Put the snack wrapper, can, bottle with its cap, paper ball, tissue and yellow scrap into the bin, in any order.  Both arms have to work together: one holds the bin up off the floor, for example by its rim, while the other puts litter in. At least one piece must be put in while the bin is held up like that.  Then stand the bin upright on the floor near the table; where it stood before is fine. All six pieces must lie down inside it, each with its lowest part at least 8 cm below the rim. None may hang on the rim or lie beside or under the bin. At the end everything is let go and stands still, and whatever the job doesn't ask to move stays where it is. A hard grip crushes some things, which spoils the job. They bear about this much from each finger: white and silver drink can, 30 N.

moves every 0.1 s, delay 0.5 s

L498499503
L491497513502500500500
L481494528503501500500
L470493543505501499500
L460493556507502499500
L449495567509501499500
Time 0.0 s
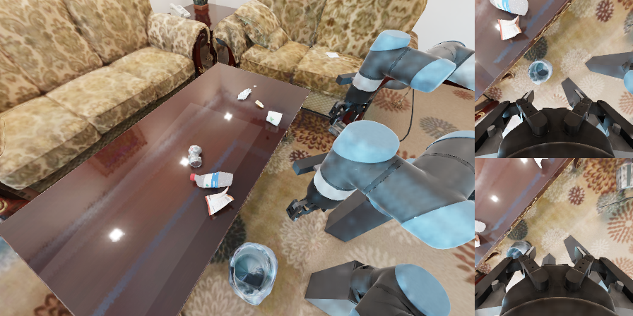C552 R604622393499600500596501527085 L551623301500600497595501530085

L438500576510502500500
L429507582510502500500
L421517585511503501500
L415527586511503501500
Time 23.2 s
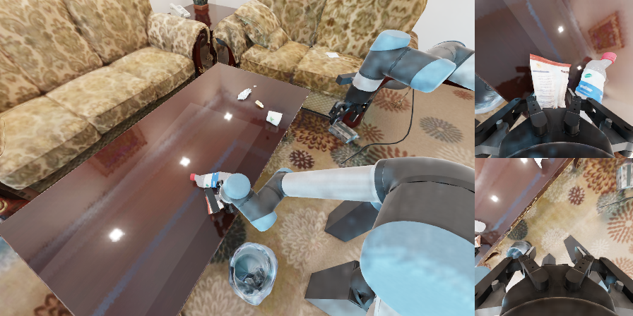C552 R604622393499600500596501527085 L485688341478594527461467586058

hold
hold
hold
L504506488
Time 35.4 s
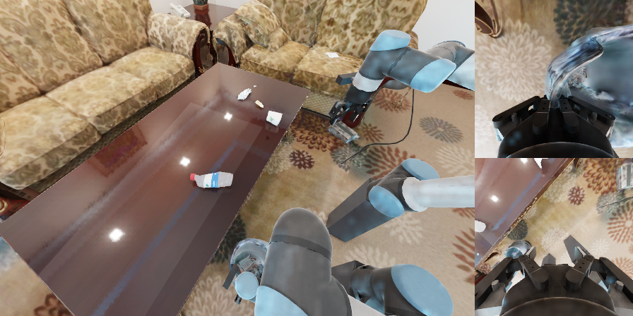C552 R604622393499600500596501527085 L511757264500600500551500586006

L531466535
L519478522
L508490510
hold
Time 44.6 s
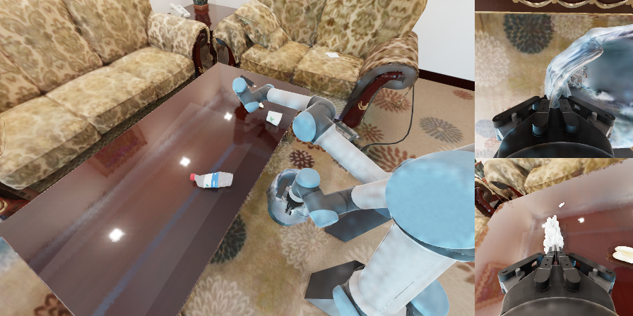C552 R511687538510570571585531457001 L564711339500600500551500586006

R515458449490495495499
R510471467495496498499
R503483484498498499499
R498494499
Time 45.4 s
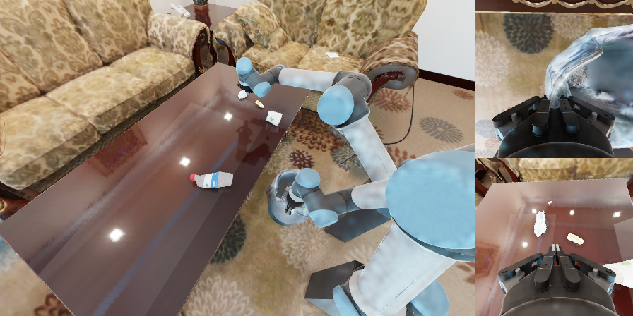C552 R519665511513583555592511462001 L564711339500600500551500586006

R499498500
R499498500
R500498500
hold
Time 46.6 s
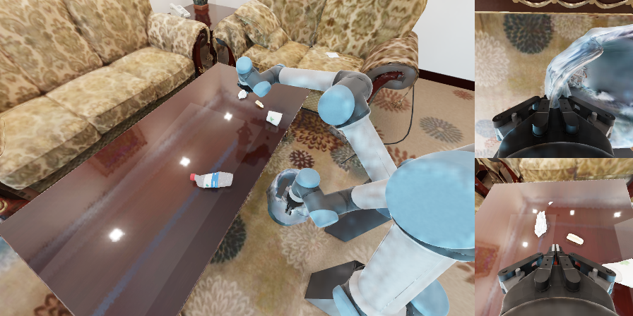C552 R518664510513583555592511462001 L564711339500600500551500586006

R500510516502496499540
R500511518503495499531
R500511518502496499518
R501511517502495499506
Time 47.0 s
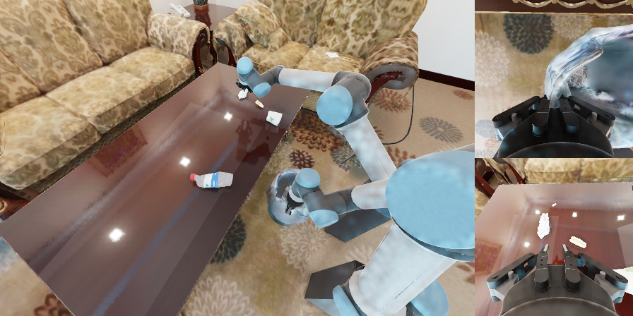C552 R517664514510581557593512467035 L564711339500600500551500586006

R500512517502496499500
R501511515502496499500
R500512515502496499500
R501511516502496499500
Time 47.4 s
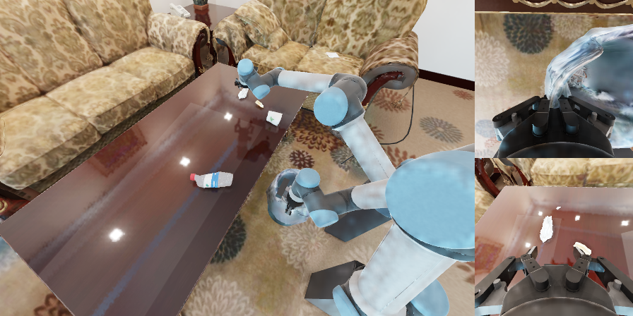C552 R517666519507579560595512472082 L564711339500600500551500586006

R500512518502495499500
R500512518502496499500
R500512517502495498500
R500511516503496498500
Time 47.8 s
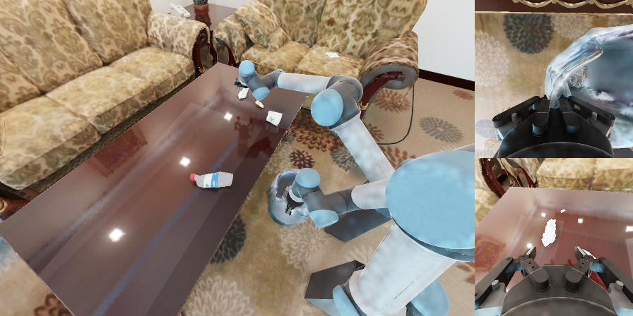C552 R516668524505578563597512477085 L564711339500600500551500586006

R501510515502496499500
R501509510
R502509509501498500500
R501509509501498499500
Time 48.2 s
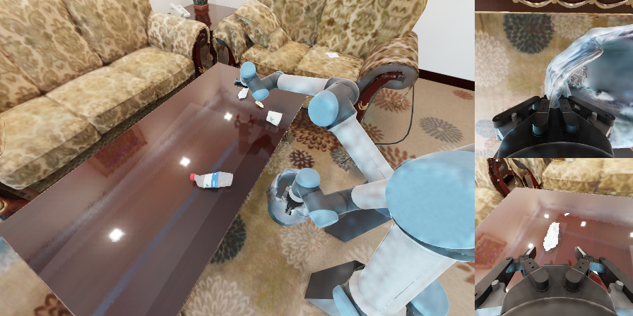C552 R516670529501576566598512484085 L564711339500600500551500586006

R501509511501497499500
R501509510501498499500
R502509509501498499500
R501509508
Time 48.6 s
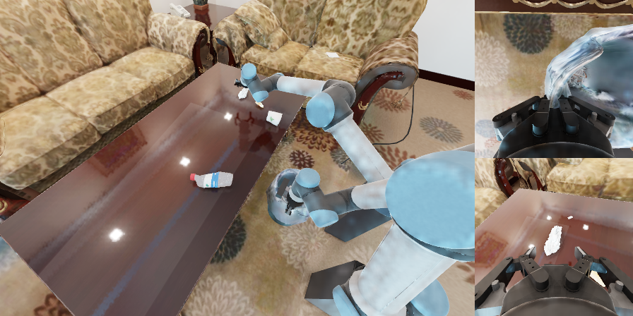C552 R515671533499574567599512489085 L564711339500600500551500586006

R501508508501498499500
R501508507
R502508507
R502508506500499499500
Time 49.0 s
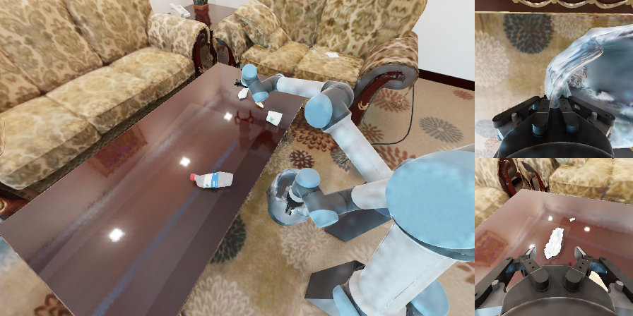C552 R515673536497572569599511492085 L564711339500600500551500586006

R502508506
R502508505500498499500
R502508505
R502508505
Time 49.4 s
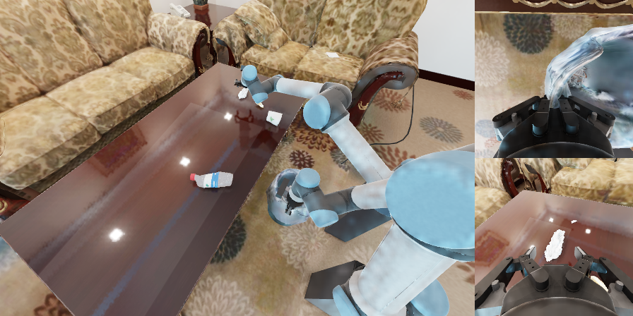C552 R514673539496571570599511494085 L564711339500600500551500586006

R502508504
R502508504500499500500
R502507504
R502507504
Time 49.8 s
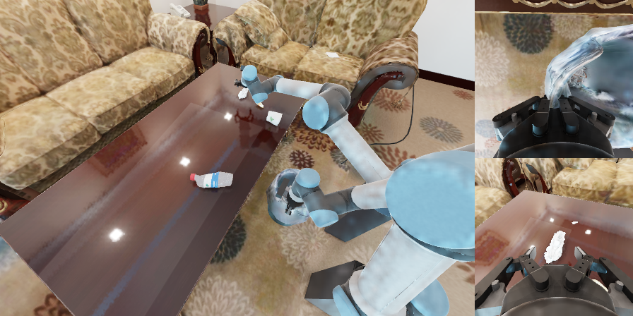C552 R514674540495571570599511496085 L564711339500600500551500586006

R502508504500500499500
R503508504
R503508505
R503507504500499499500
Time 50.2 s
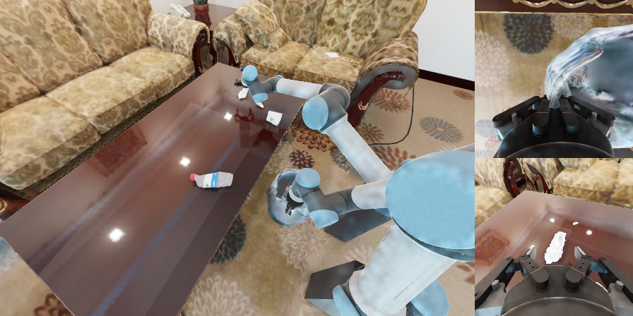C552 R514674541494571571599511497085 L564711339500600500551500586006

R502508504
R502507503
R502506503
R502506502
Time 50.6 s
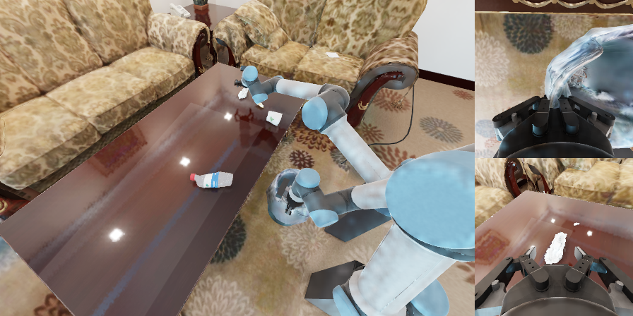C552 R514675542494570571599511498085 L564711339500600500551500586006

R502507501
R503507501
R503507501
R502504501
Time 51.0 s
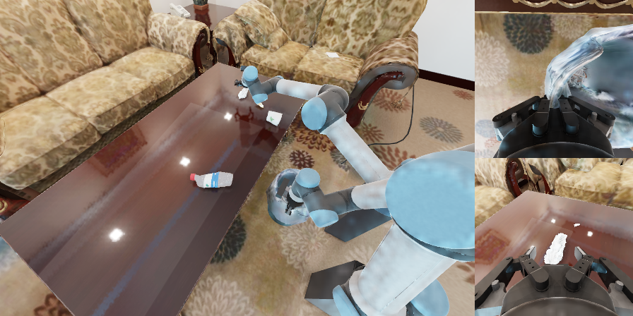C552 R514675543493570571599510499085 L564711339500600500551500586006

R500503500
R500501500
hold
hold
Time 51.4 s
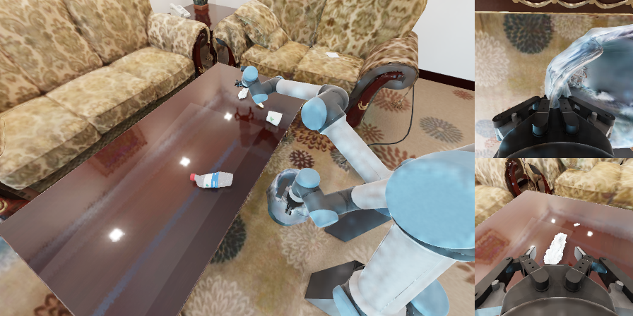C552 R514676543494570571599510499085 L564711339500600500551500586006

hold
R500505503
R499510506500501500500
R499515509
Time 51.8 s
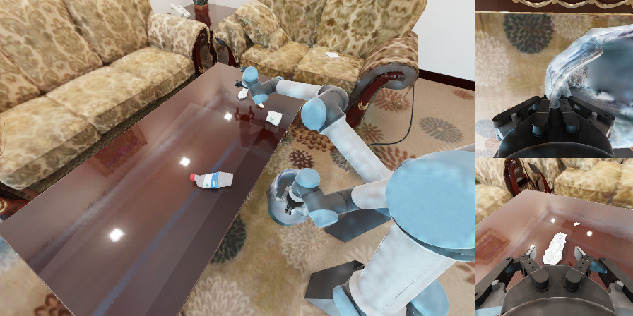C552 R515677543494570571600510499085 L564711339500600500551500586006

R499515509500502500500
R499515509
R499511506
R500511506
R500512507
R499515509
R499515509
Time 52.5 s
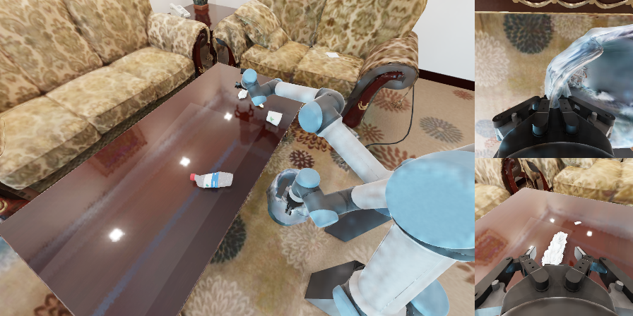C552 R514681546495570571599510498085 L564711339500600500551500586006

R499515508
R500512507
R500507504
R500502501
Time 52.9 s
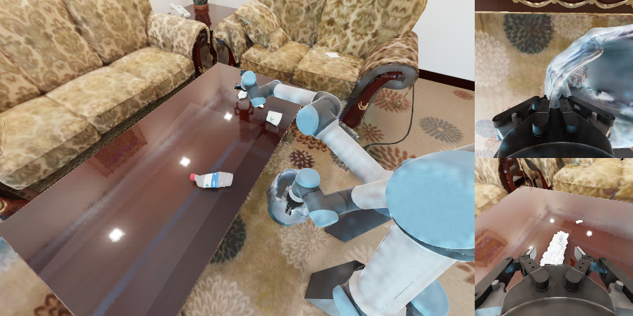C552 R514685548495570571599510497085 L564711339500600500551500586006

R500500500500500500460
R500500500500500500460
R500500500500500500460
R500500500500500500460
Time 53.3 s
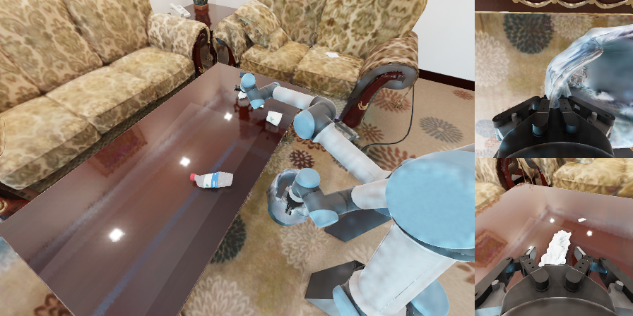C552 R514690551495570571599510497085 L564711339500600500551500586006

R500500500500500500460
R500500500500500500460
R500500500500500500463
R500500500500500500463
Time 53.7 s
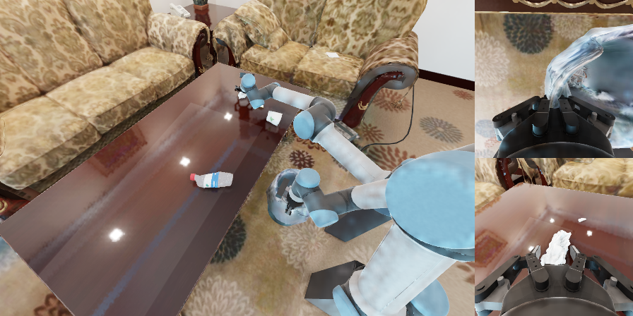C552 R514690551495570571599510497058 L564711339500600500551500586006

R500500500500500500463
hold
hold
hold
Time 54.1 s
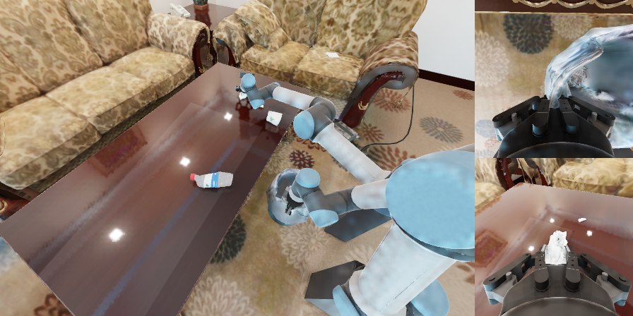C552 R514690551495570571599510497037 L564711339500600500551500586006

hold
R501489498
R502479497
R509467485
R516462475
R523460465
R523459464
R524462463
R524461462
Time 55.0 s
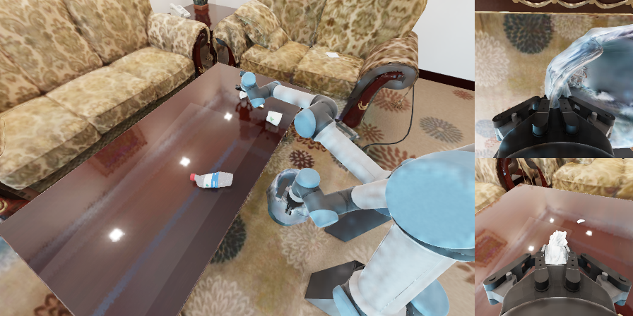C552 R514687550495571571600509497037 L564711339500600500551500586006

R515473476
R505484488
R498494499
R499496499
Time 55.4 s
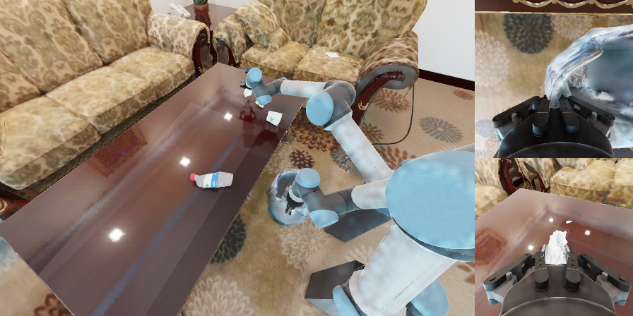C552 R523676539496571570600509497037 L564711339500600500551500586006

R499496499
R499496499
R499496499
R499497500
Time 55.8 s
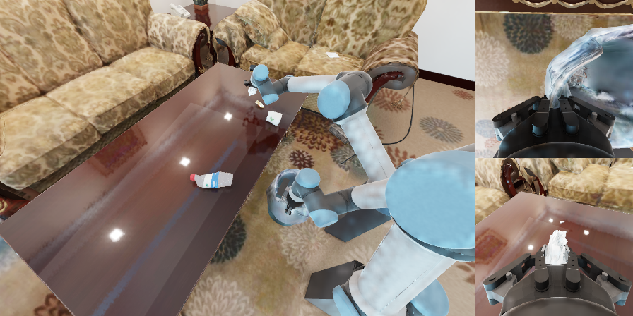C552 R528668531496571571599509497037 L564711339500600500551500586006

hold
hold
hold
hold
R499499496
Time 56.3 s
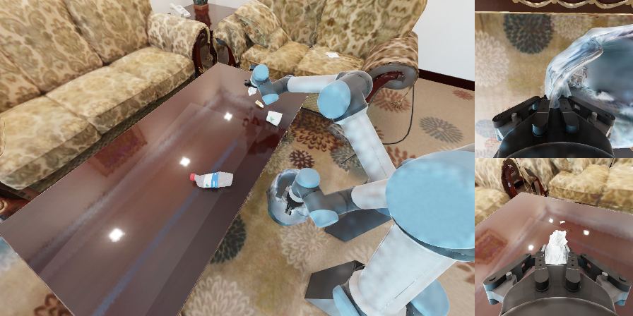C552 R527668531495570571599510497037 L564711339500600500551500586006

R498497486498498499490
R497494471496496498490
R496491453492493497490
R497489436490490496490
R500488420488488495490
R506489406487487495490
R513491393485486494490
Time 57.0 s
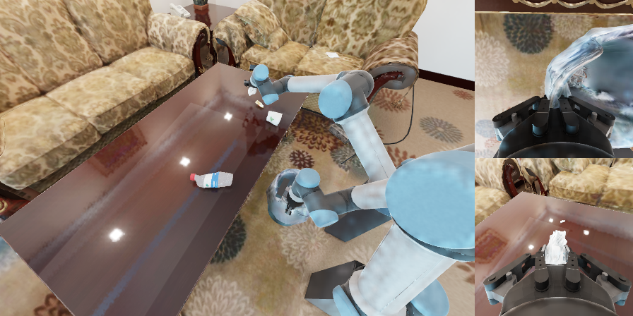C552 R527667528495571570600509498037 L564711339500600500551500586006

R521494382483485494490
R530497374482485493490
R540501368482485494490
R550506366482485493490
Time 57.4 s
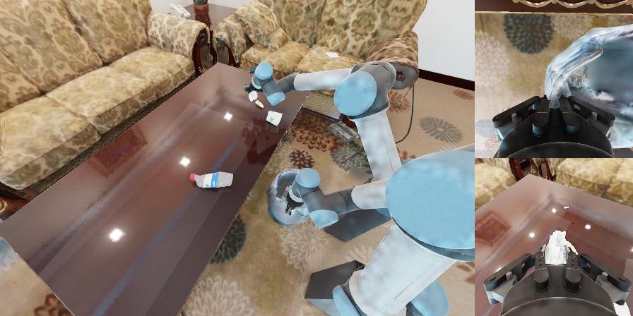C552 R526663505491580560599504509037 L564711339500600500551500586006

R557511366482485494490
R562515371483486494490
R566518377484488494490
R566521388485489494490
